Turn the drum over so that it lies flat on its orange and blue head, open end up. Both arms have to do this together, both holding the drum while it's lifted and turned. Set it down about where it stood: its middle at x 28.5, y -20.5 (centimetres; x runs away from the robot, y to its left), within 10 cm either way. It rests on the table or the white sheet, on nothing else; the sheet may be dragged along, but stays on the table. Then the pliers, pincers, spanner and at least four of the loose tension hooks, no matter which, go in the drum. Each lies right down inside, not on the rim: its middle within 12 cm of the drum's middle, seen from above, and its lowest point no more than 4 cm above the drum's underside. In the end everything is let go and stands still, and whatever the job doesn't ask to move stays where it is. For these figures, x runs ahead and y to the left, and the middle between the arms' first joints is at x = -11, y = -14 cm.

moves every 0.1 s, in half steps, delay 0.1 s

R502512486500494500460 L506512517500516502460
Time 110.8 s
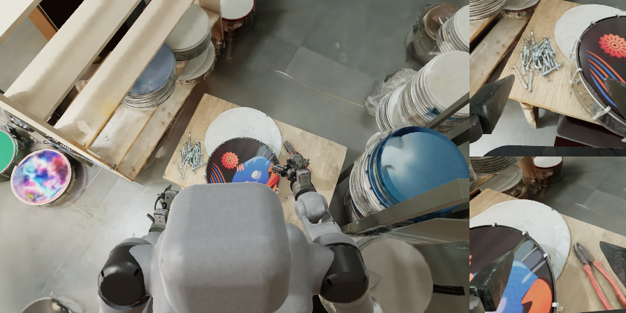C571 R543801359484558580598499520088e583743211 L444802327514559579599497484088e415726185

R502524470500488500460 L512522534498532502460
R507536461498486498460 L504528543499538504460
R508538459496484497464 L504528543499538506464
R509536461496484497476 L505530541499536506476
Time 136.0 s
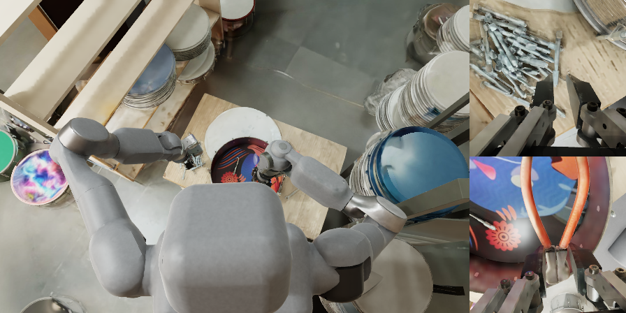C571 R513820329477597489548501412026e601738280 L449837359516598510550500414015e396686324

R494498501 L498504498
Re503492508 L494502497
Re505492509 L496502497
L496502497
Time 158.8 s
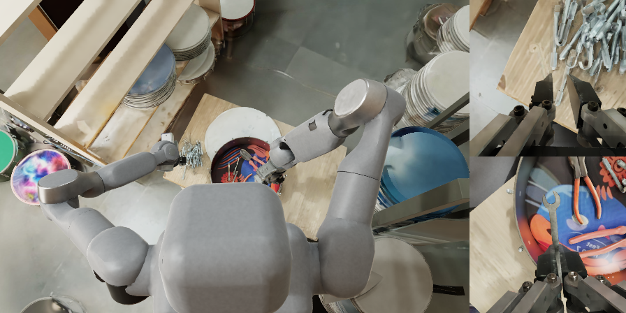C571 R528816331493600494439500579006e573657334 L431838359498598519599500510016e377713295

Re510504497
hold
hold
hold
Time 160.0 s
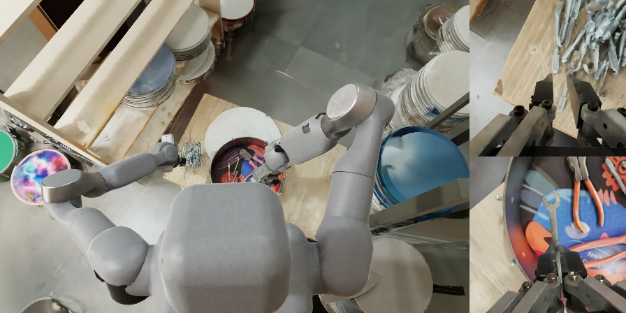C571 R525825332493600495438500579006e571668336 L431843360499598519600499509016e379715296

R486564496498504502494 L497524504
R488566496 L494524503
R490570501 L496524503
R492550497 L498516502
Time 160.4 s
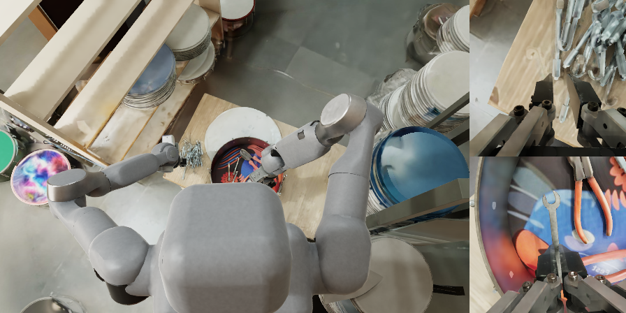C571 R523839332493600494440500580006e570680336 L431848360500598518600499508016e381717297

R494542499e507550493 L497514504
R494548501e512556489 L499516506
R496542497 L497514504
R499530496 L498510502
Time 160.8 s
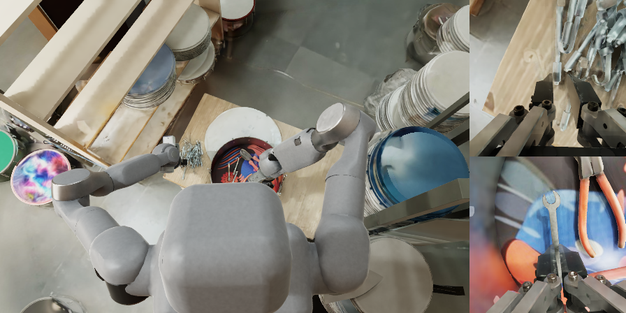C571 R522847332493600494440501580006e570689335 L431851361500598518600499508016e382718298

R498516500502500500514 L497506504500500500484
R498508500502500500514 L500506502500500500484
R498498500500500500512e515508494 L498502502500500502490
R496490501e519502494 L498500500500500502493
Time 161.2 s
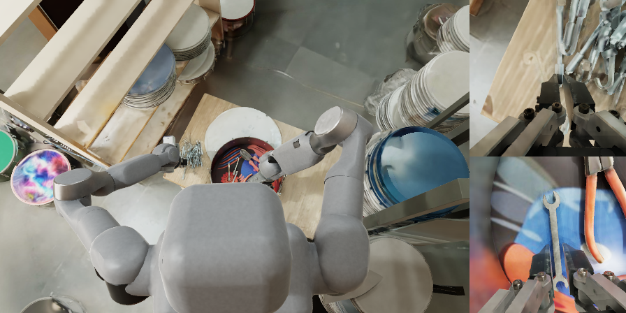C571 R522849332493600495440500580018e570691335 L431851361499598518600499508008e382718298

R496482499 L496476499500500500493
R498476498 L496452499500500500493
R504458501 L512420502
R508442499 L532400500502502498493
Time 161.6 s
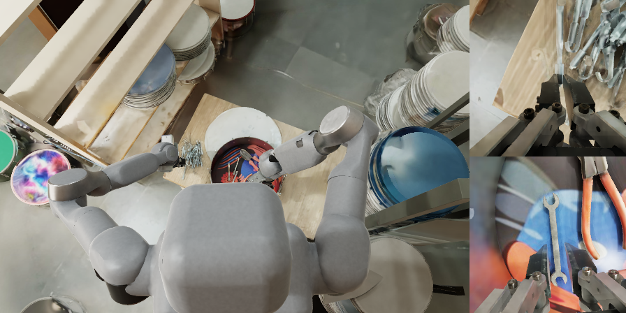C571 R522844332493600494440500580019e574688334 L430843360498598517600501508008e380715297

R516430498 L567406497503506496493
R527426496e550442487 L588420492502508498493
R531438496e551450485 L592446488502508498493
R525448495 L584466491502506498493
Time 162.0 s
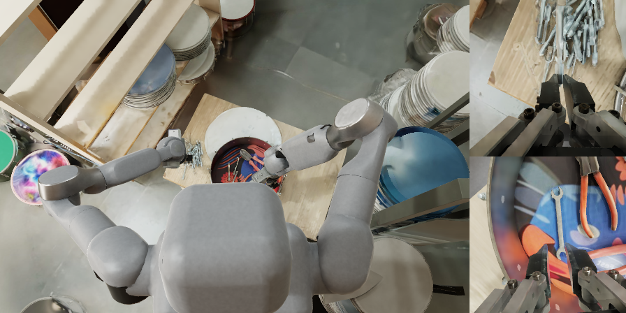C571 R527831331493600494441500580019e581678333 L444828358499598519600500504008e379712299

R525454495 L574476490500504498493
R521472497 L549482496
R525474497 L547486496
R531468492 L557488494500502500493
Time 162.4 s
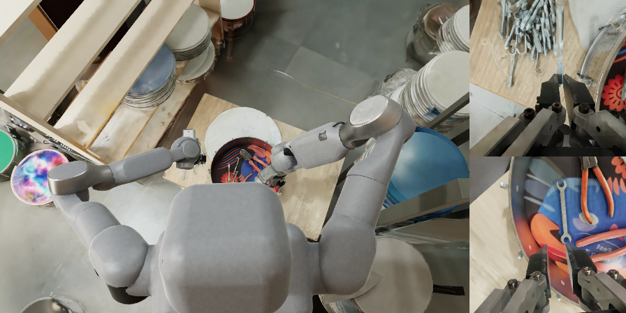C571 R531824330493600495440500580019e587671330 L455825357499598519600500503008e384714303

R537462493 L580486489
R523474495 L549490494
R525478495 L547494494
R533474492 L558496492502502500493
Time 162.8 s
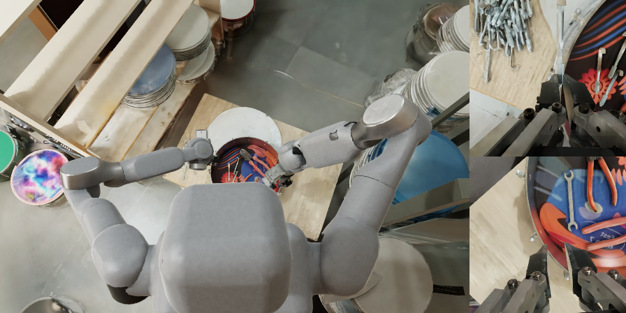C571 R537819330493600495440500580019e593666326 L467823355500598519600500501008e391717307

R542470491e542474471 L572494488
R529478494e531484476 L545496492e531522508
R521484495 L537498493e527520506
R521486495 L535498495
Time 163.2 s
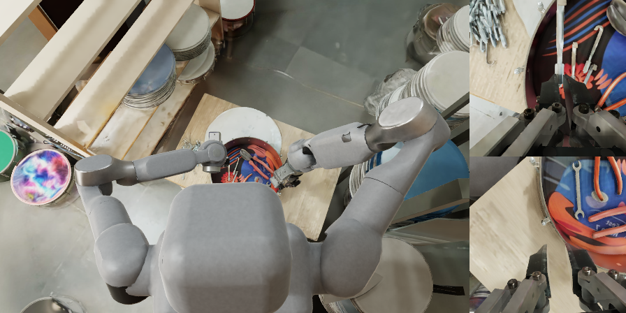C571 R543814329493600495440500580019e598662322 L478822353501598519600499499008e397721310

R521486495 L537498495
R517488494 L527500498
R515490496 L520500499
R513492496 L516498498
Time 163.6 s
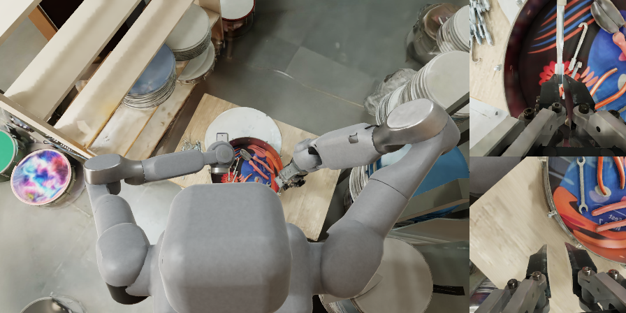C571 R547812328493600495441500580019e601659320 L484822352501598519600499499008e401722311

R510494497 L514498498
R508494497 L512498498498500500493e512490516
R508494497 L514498498e512488518
R509494495 L512498504
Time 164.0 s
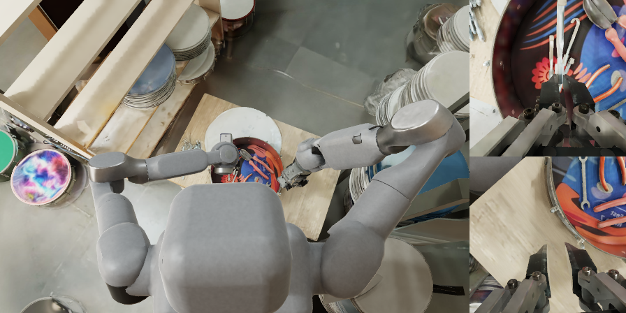C571 R549811328493600495441500580019e602658319 L487822351501598518600499499008e404722313

R504496497 L508500501
R503498496
hold
hold
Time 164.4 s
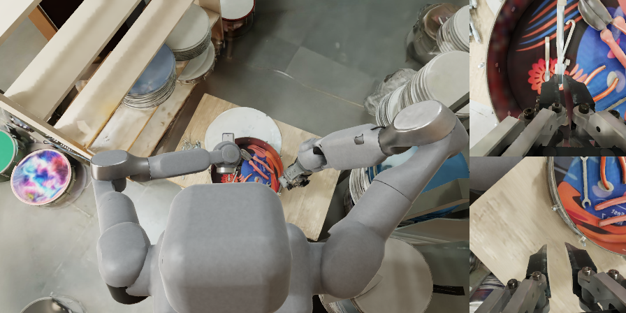C571 R550810327493600495440500580019e603657318 L488822351501598518600499499008e406723314

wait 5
L519522494
L538544489
L541550483
L526556487
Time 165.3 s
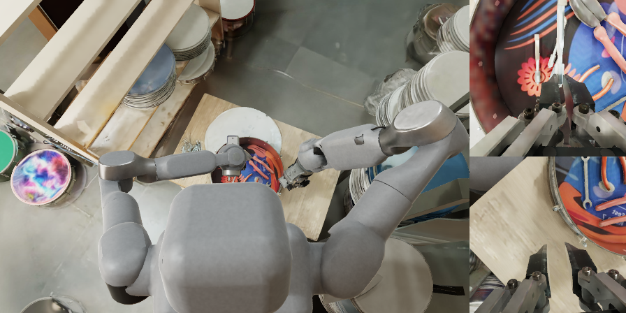C571 R550810327493600495440500580019e603657318 L495828350501598518600499499008e411726314

L523566491500502502493
L517564490
L511560493
L506562497
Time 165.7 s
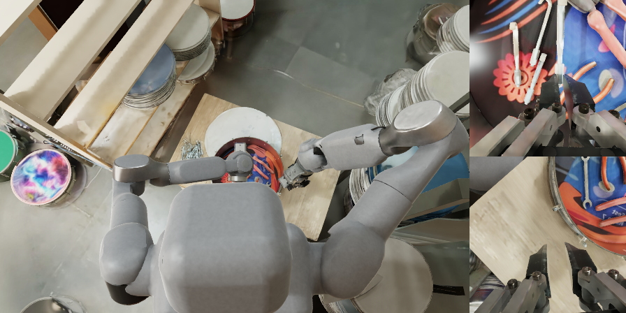C571 R550810327493600495440500580020e603657318 L499840349501598519600499498008e418731313

L503552496e517530478
L498538498e511526479
L498520498500498498515
L500508498500500498515
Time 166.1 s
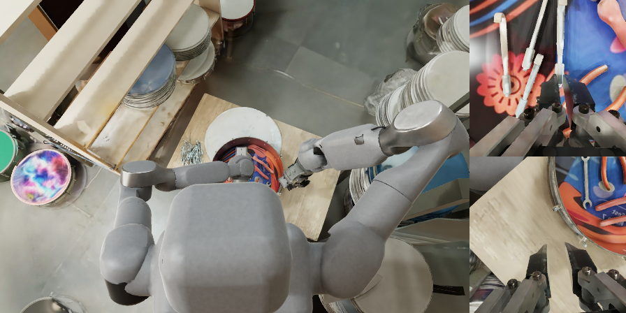C571 R550810327493600495440500580020e603657318 L500848348501598519600499498009e421735310

L500498500500500500512
L500492500500500500505
L500474500
L498458500
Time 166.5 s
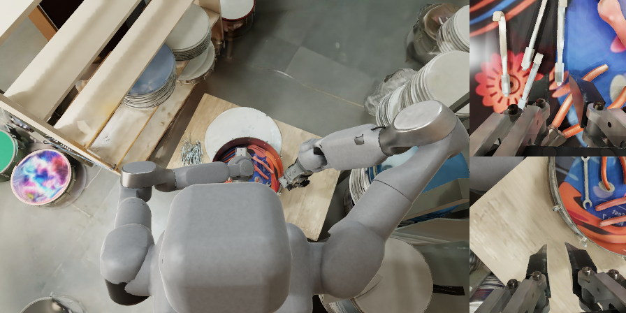C571 R550810327493600495440500580020e603657318 L499846348501598519600500498021e419734310

L486430498
L478408495e448480497
L462400495e435474491
L455404488
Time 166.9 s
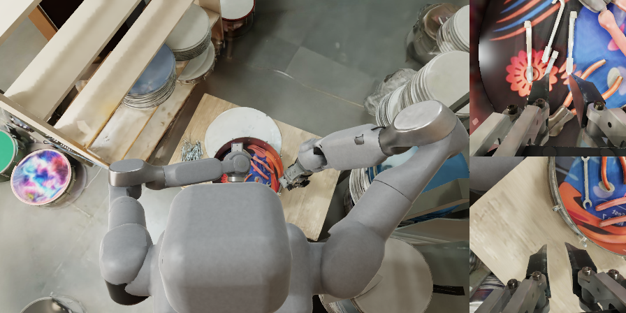C571 R550810327493600495440500580020e603657318 L493830347500598518600500499021e410730310

L437414486
L431420485
L420430483
L416434483
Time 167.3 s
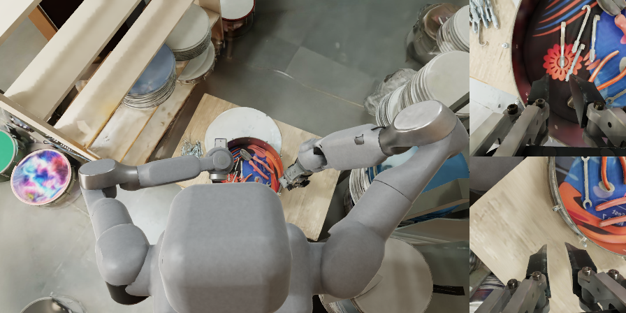C571 R550810327493600495440500580020e603657318 L477815344501598518600500499021e395722306

L453462490
L490484497e488484500
L504496497e501492506
hold
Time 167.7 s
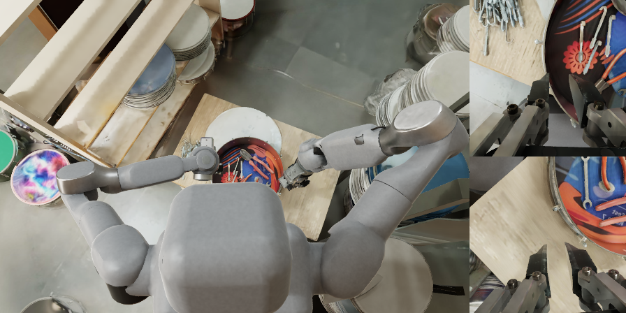C571 R550810327493600495440500580020e603657318 L471810343501598519600499498021e387717303

hold
hold
hold
hold
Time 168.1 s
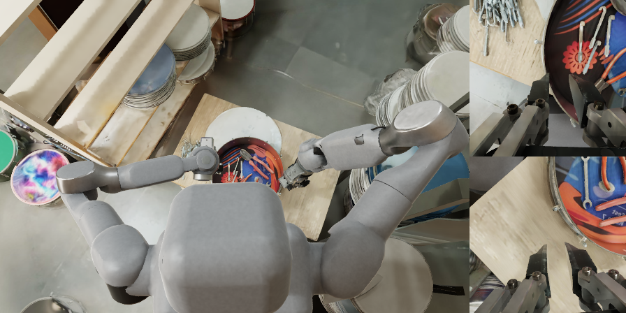C571 R550810327493600495440500580020e603657318 L471810343501598519600499498021e387716304

hold
hold
hold
hold
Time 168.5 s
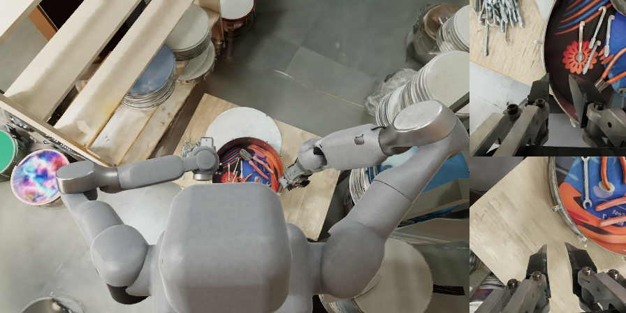C571 R550810327493600495440500580020e603657318 L471810343501598519600499498021e387716304

hold
hold
hold
hold
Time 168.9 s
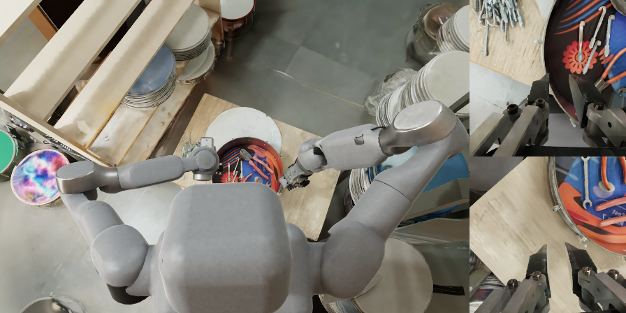C571 R550810327493600495440500580020e603657318 L471810343501598519600499498021e387716304

done
